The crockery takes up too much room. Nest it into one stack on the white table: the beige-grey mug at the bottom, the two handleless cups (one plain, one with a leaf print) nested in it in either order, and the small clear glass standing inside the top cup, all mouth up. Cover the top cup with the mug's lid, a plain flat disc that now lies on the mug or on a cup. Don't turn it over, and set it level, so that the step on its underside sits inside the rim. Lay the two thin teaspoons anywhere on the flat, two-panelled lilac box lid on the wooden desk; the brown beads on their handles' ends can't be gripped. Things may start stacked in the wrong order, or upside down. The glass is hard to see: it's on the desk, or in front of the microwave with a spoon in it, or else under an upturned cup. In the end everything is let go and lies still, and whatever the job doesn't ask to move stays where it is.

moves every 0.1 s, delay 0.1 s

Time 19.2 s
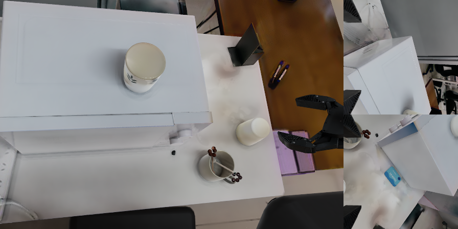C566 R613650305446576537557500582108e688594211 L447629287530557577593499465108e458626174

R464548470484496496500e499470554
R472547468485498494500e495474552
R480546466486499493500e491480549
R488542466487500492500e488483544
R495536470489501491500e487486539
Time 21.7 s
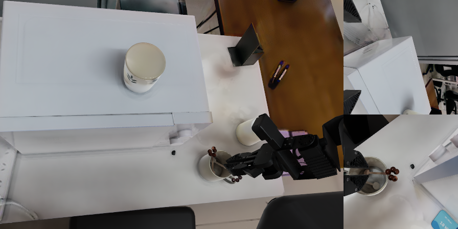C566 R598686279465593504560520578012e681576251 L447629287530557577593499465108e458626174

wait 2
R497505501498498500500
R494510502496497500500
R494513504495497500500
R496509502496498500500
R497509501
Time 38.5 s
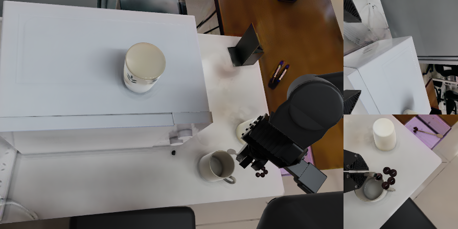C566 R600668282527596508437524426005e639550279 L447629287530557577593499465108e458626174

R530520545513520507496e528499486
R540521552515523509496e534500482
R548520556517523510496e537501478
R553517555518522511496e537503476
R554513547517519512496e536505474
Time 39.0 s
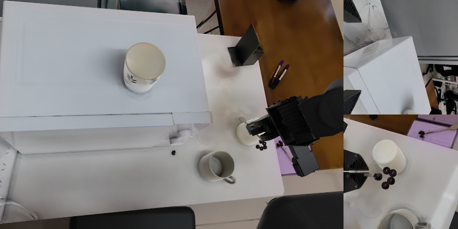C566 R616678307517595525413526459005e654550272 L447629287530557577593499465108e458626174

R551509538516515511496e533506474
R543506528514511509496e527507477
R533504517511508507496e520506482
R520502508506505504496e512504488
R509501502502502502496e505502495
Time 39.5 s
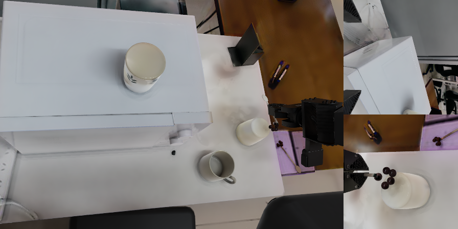C566 R635682323508589546403517483005e667553261 L447629287530557577593499465108e458626174

R502500502
hold
hold
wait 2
R503503502501501501496e501502500
R512511508502503504496e504509500
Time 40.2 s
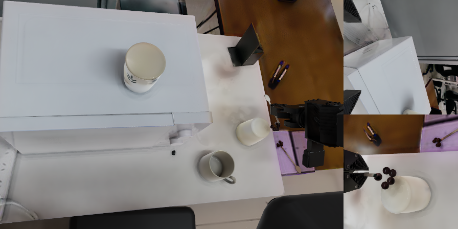C566 R637682324507588547402516485005e669554260 L447629287530557577593499465108e458626174

R526523513504505507496e509518500
R543532515507506509496e513526499
R558539508508506509496e515532496
R571541496509503506496e517536493
R575540481508498504496e517536489
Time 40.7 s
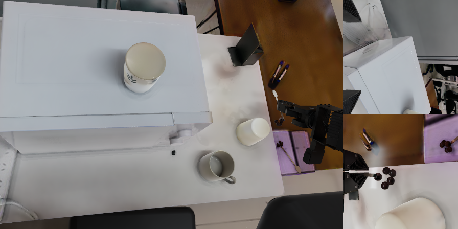C566 R654693332497581559400502492005e674564259 L447629287530557577593499465108e458626174

R574536464506494502496e516535486
R566529450505490500496e515532483
R553523441502487499496e513527482
R540518439499487499496e510522483
R527512449498489499496e507515487
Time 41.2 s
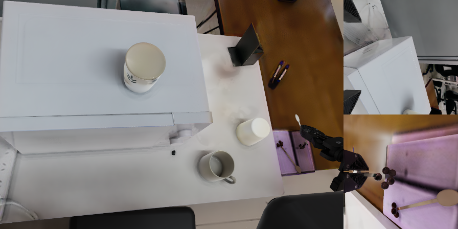C566 R683705314482573566403499474005e681579252 L447629287530557577593499465108e458626174

R515507466498492499496e504509492
R506504484499497499496e502504496
R502501496
hold
hold
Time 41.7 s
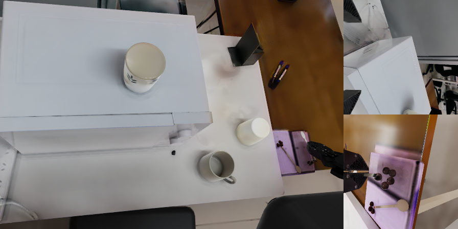C566 R688708302477574563406500466005e683582248 L447629287530557577593499465108e458626174

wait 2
R495500500e501499499
R485500499e502496496
R483500499e502495495
R490499501e501497497
R498499501
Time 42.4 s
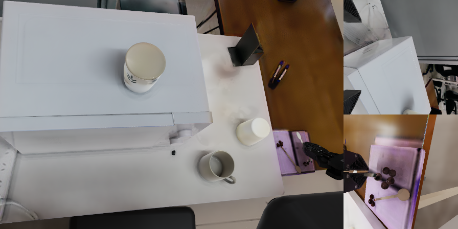C566 R684708302477574563406500466005e683581247 L447629287530557577593499465108e458626174

hold
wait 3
R505500499e499502502
R515500499e498505505
R518501498e497506506
R510502497e498504504
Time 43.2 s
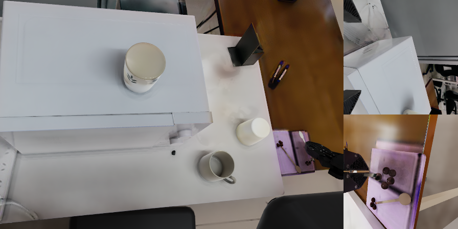C566 R687707302477574563406500466005e683582248 L447629287530557577593499465108e458626174

R503502498
hold
hold
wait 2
R499506501
R499512500
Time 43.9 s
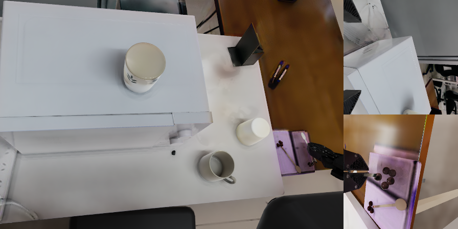C566 R688708302477574563406500466005e682583248 L447629287530557577593499465108e458626174

R500515499
R501515498
R500511498
R500508497
R501507498
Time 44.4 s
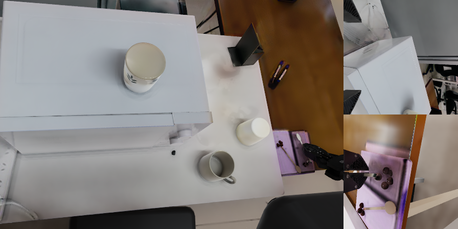C566 R688714302477574563406500466005e682589248 L447629287530557577593499465108e458626174

R501504500500500500516
R500502499500500500516
R501500499500500500514
R501500500500500500506
hold
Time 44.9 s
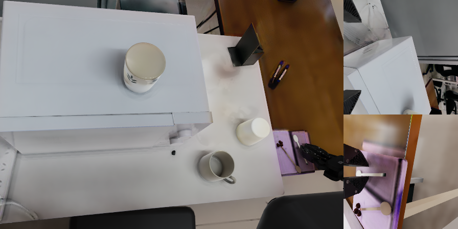C566 R688715301477574563406500465019e682590248 L447629287530557577593499465108e458626174

hold
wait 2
R500490499
R500480500
R501474502500500500540
R500473503501500500540
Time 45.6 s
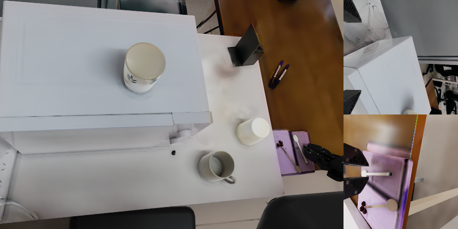C566 R688711301477575562406500466025e683586248 L447629287530557577593499465108e458626174

R500483503501500500540
R500493502500500500540
R500498501500500500540
R500499500500500500537
R500500500500500500523
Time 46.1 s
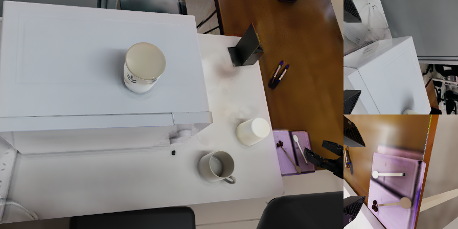C566 R688705301477574563406500466091e682580248 L447629287530557577593499465108e458626174

R500500501500500500511
hold
hold
hold
R501498503501501500500e500500499
R504493509504507501500e502498495
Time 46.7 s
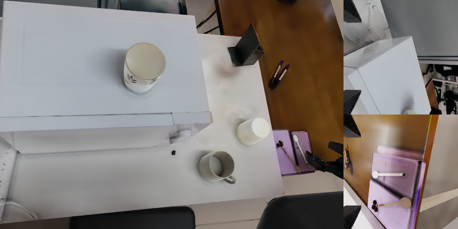C566 R688705302477574563406500466108e683580248 L447629287530557577593499465108e458626174

R508487517507514504500e505497489
R511481523510521507500e507497483
R514475529512527509500e508497478
R514472530513531512500e509498474
R512472528514534517500e509503471
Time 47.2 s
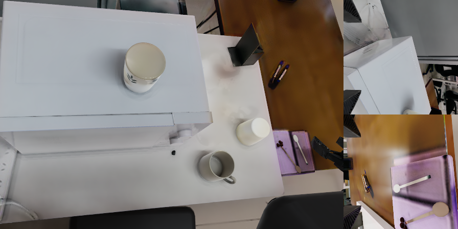C566 R695697312495562578400493500108e685580241 L447629287530557577593499465108e458626174

R506476524513536521500e508508469
R496481522512537526500e507514469
R480485522510535531500e505520471
R461490522508532535500e503526474
R439491526506527539500e500531480
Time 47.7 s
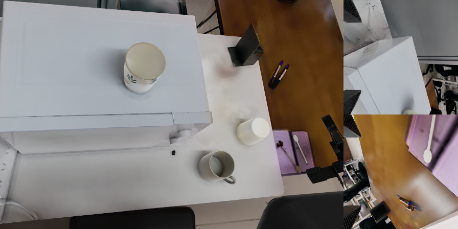C566 R695689321525554580433450555108e689586226 L447629287530557577593499465108e458626174

R416488529504521542500e497535487
R396479532502514543500e494538493
R380467531501507544500e492539500
R369451527501500542500e489537507
R366437520501493539500e488535513
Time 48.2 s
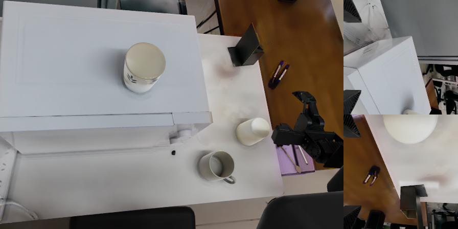C566 R647683332503567574501426567108e686603222 L447629287530557577593499465108e458626174

R369427509500488535500e486531518
R379422497501484530500e486527521
R393421487502483525500e486522522
R412429479502483520500e487517521
R432440477502485515500e489512518
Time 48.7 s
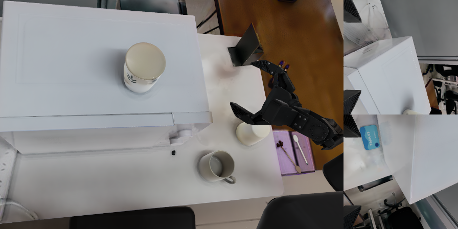C566 R587649330451557566524436573108e680617230 L447629287530557577593499465108e458626174

R453456480502489510500e492508514
R473473488502493506500e495504509
R489489495501497502500e498502504
R498497499
hold
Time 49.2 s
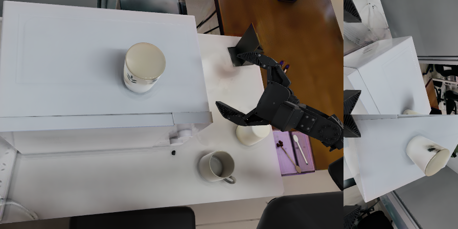C566 R570634323435548559521437575108e677620236 L447629287530557577593499465108e458626174

hold
hold
R497502501497500502500e497504502
R489507504491499506500e490512509
R477510507483497511500e480520518
R462508506477494516500e470525528
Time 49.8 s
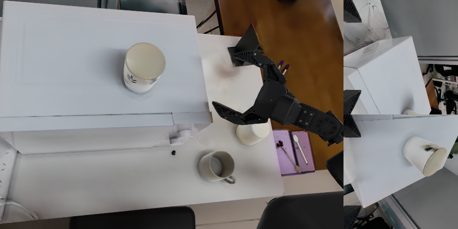C566 R566636323431550553523447581108e673623239 L447629287530557577593499465108e458626174

R449497501475490519500e463525534
R442486494475487520500e459520536
R443476489478486519500e460514535
R452473488483487516500e466508529
R470480492490492510500e477504518
